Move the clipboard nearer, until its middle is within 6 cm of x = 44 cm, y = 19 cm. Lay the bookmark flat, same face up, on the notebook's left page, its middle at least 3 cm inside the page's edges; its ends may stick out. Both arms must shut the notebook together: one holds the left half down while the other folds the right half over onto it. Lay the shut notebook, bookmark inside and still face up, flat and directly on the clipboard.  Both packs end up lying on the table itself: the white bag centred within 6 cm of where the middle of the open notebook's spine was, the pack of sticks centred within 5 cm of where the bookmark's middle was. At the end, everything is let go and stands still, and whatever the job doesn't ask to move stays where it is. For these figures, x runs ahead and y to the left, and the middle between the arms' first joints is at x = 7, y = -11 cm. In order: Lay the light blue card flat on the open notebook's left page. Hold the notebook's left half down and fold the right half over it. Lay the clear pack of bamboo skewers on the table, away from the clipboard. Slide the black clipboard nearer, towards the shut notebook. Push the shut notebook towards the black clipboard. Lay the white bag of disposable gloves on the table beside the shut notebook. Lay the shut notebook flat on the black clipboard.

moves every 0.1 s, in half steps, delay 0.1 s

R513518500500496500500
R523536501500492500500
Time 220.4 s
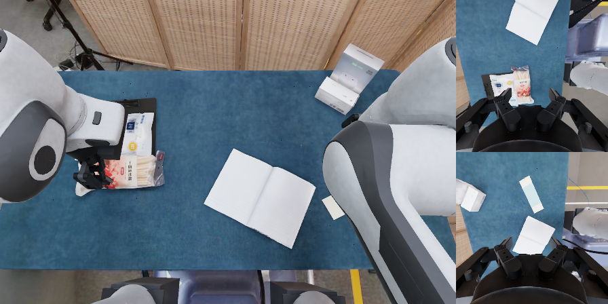C568 R560632295501600503499503400085e558550174 L438633297501600501498501400085e433550178

R548574501498484499500
R572610500497476500500
R592646501496470499500
R605666501494466501500
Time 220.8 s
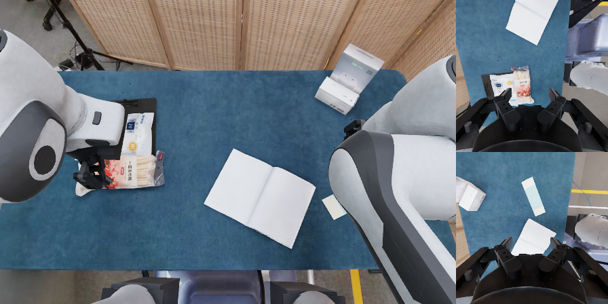C568 R568643296501600504508504400085e559548179 L438633297501600501498501400085e433550178

R611676501493466499500
R611678501493464499500
R611678504493464499500
R611680504491464498500
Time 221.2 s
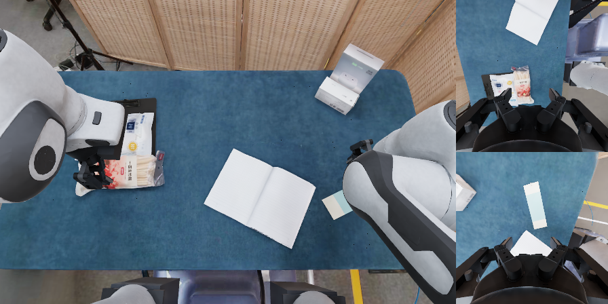C568 R581663296500600504522504403085e562544192 L438633297501600501498501400085e433550178

R607674503491466498500
R604668503491466495500
R579648505491474495500
R556630510493480496500
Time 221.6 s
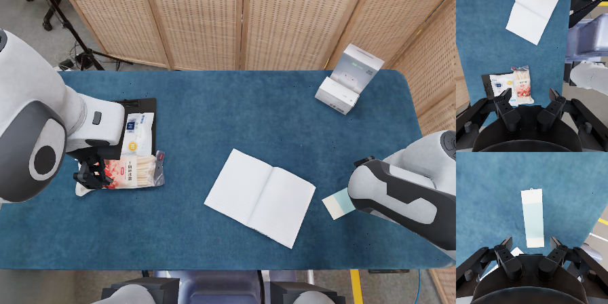C568 R597688295499600503538503408085e567543219 L438633297501600501498501400085e433550178

R531610513493488496500
R517594511494492498500
R510578510495494496500
R506566508497494497500
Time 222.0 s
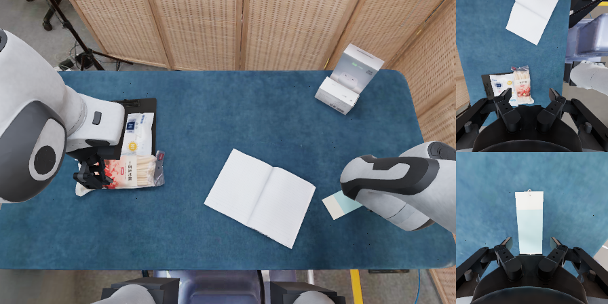C568 R600701296499600501542501409085e568547238 L438633297501600501498501400085e433550178

R509548505
R512532502
R512520502
R510514500
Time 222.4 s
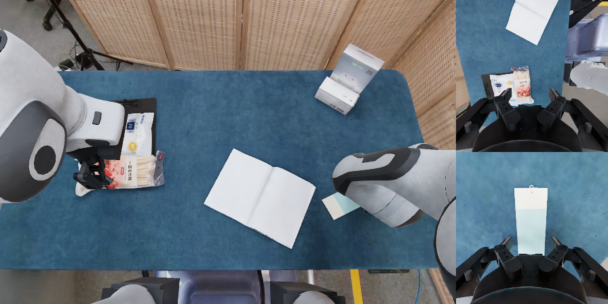C568 R600706296500600500543500410085e568549244 L438633297501600501498501400085e433550178

R507512501
R506514499
R506512499
R504510501
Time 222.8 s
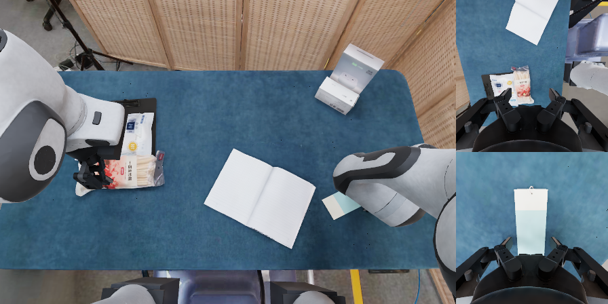C568 R601706296500600500543500410085e568550246 L438633297501600501498501400085e433550178

R504506501
hold
hold
hold
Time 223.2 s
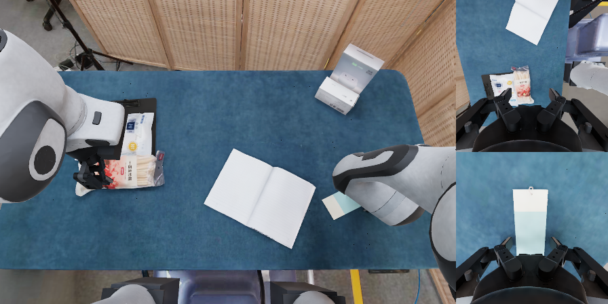C568 R601708296500600500544500410085e569550247 L438633297501600501498501400085e433550178

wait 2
R497504500
R497510503
R497514503
R499512502
